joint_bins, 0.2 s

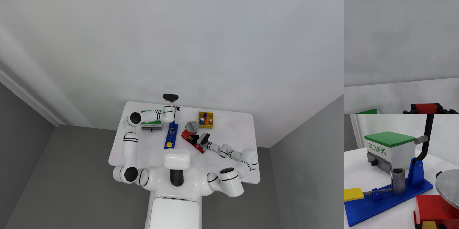R joints 31 86 -162 -67 36 -17 22, 400 -95 48, 52 64 -57, 78 -63 0, 31. L joints -100 -81 -13 -69 -75 49 103, 548 40 260, 61 -8 -79, -12 -99 1, 32. Camera -170 18 1379, 51 3 -86, 6 -100 0

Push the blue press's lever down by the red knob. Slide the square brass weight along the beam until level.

128 128 128 128 128 128 128 51 128 128 128 127 129 128 127 107
